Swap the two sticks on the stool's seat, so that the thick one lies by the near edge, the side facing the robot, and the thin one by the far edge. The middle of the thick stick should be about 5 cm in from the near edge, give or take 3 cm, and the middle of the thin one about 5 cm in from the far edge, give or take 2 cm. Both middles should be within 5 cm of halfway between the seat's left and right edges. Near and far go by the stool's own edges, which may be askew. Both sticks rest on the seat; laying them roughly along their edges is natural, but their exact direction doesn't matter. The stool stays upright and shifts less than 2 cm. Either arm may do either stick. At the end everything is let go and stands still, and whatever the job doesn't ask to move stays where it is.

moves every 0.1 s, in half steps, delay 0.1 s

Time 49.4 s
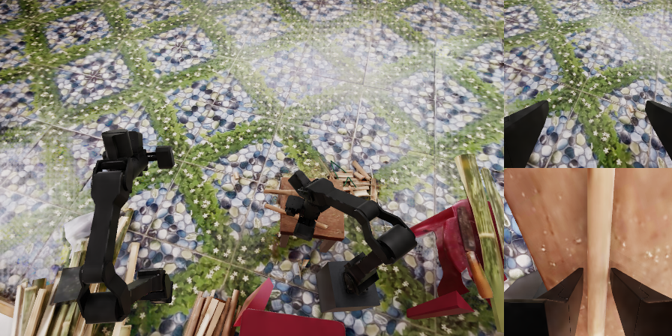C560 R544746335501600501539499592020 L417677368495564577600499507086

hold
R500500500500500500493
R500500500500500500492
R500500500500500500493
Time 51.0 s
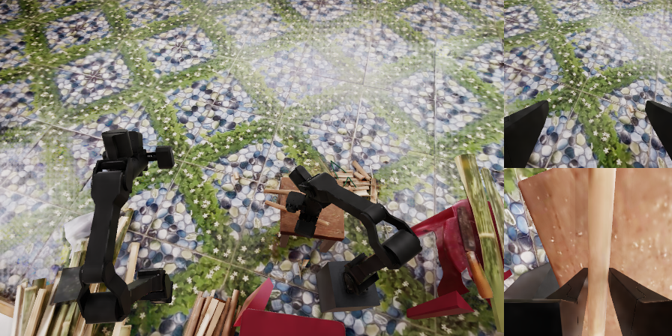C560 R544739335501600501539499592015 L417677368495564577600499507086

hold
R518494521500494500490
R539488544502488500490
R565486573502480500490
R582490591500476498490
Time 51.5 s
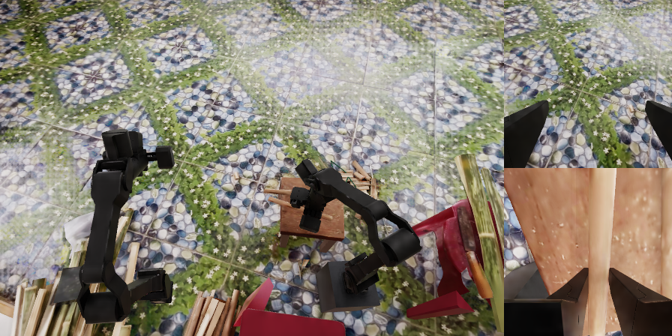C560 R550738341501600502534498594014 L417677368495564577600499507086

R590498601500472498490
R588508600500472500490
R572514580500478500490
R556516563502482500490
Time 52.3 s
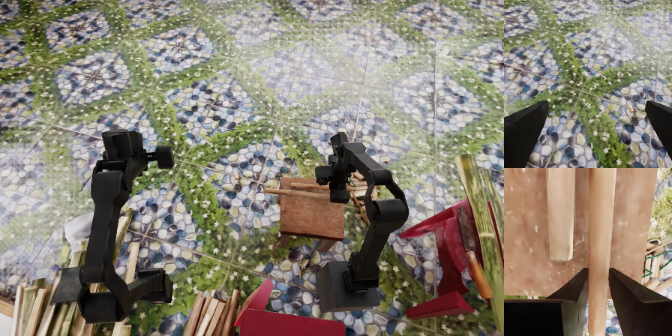C560 R572743366501600501510499600014 L417677368495564577600499507086

R500512500
R502508500
R500504500500500500514
R500500500500500500513
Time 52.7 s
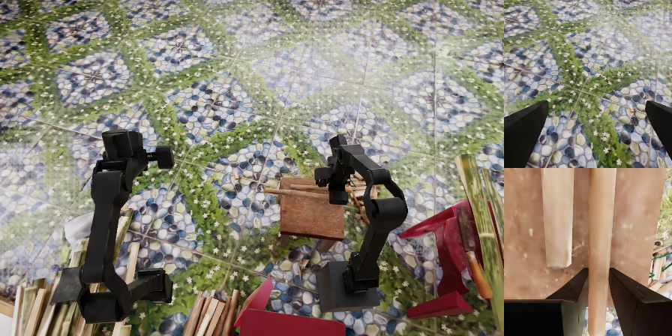C560 R572746366501600501510499599014 L417677368495564577600499507086

R500500498500500500512
hold
hold
hold
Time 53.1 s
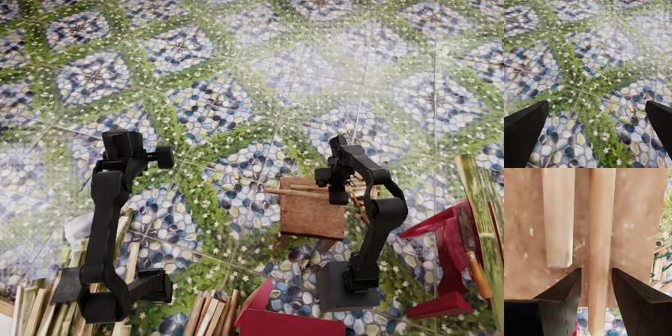C560 R572746366501600501510499599026 L417677368495564577600499507086

hold
R500488500
R500476500
R476462500
R453458497
R416466495500502500508
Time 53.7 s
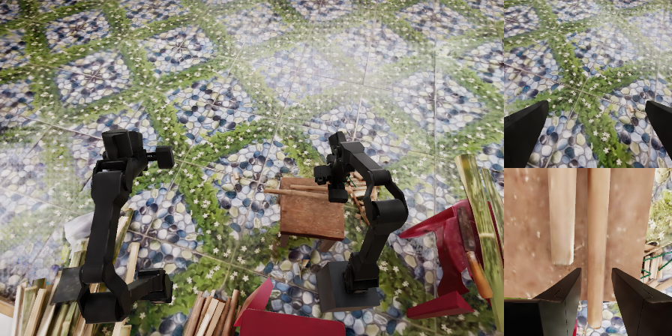C560 R569741366501600501510499599026 L417677368495564577600499507086

R393476493500502500508
R375490493500502500510
R369500494500502500505
R373506495500504502508
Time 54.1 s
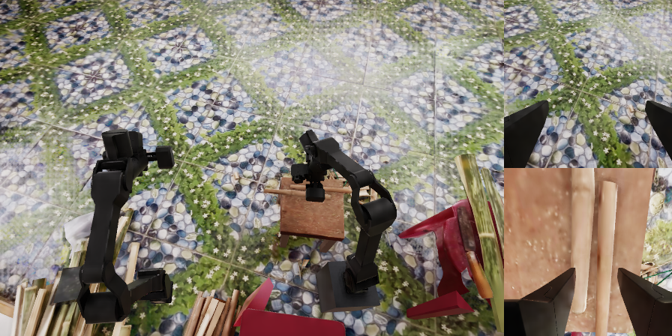C560 R547737365501600501511499599039 L417677368495564577600499507086

R381506494
R407504495498502500506
R430504495
R465502498
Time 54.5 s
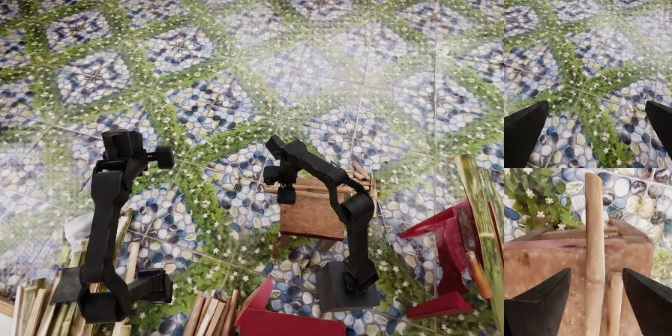C560 R525738364501600501513499599046 L417677368495564577600499507086

R488500500
hold
hold
hold
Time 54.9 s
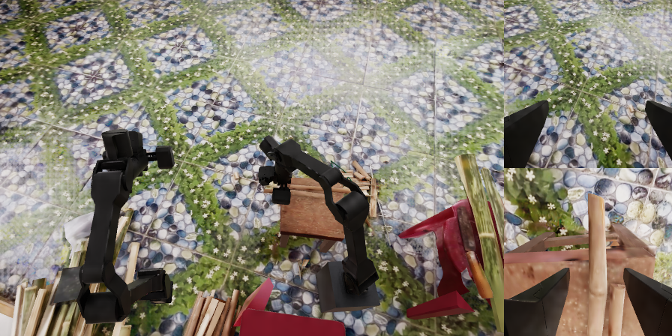C560 R523738363501600501513499599047 L417677368495564577600499507086

hold
R500512502
R499522506
R499532506500500500493
R499534504500500502493
R498526502500500500492
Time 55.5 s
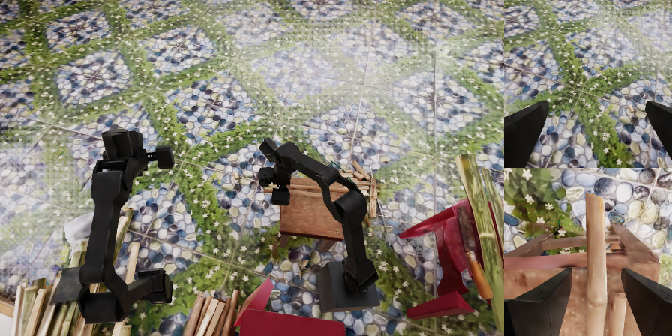C560 R522743364501600501513499599040 L417677368495564577600499507086

R500518500
R500506500
hold
hold
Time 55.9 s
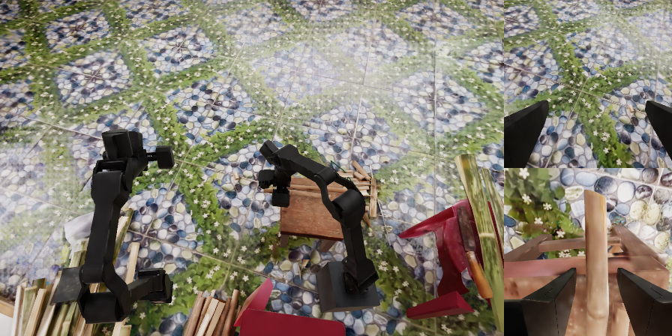C560 R522746364501600501513499599035 L417677368495564577600499507086

hold
R500504500
R500506500
R500508500
R500508500
R500500500
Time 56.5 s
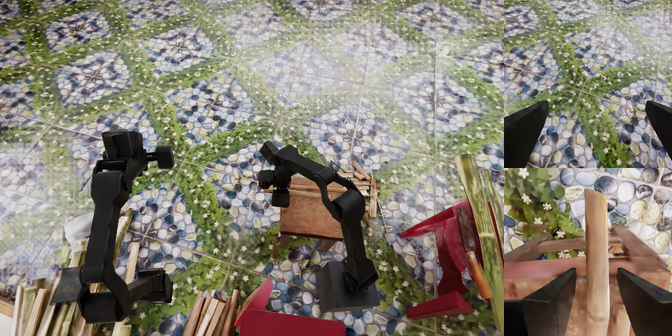C560 R522746364501600501513499599035 L417677368495564577600499507086

R500500500
R500500500
hold
hold
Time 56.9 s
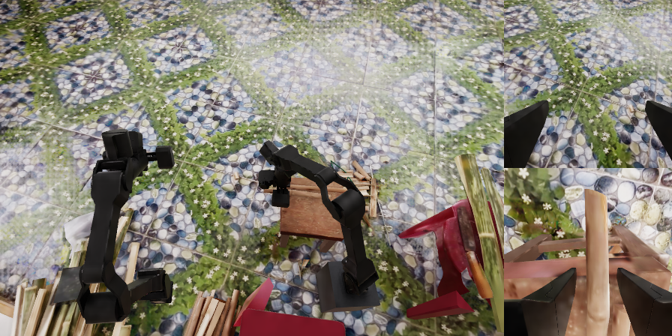C560 R522746364501600501513499599035 L417677368495564577600499507086

R500498500500500500494
R500500500500500500494
R500500500500500500494
hold
R498500502500500500492
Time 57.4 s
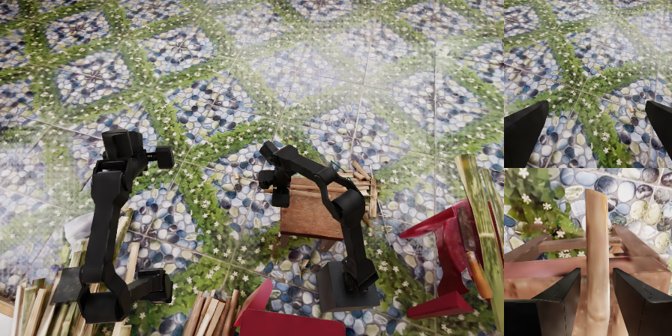C560 R522746364501600501513499599024 L417677368495564577600499507086

hold
R500500500502500500493
R500500500502500500492
R500502500500500500493
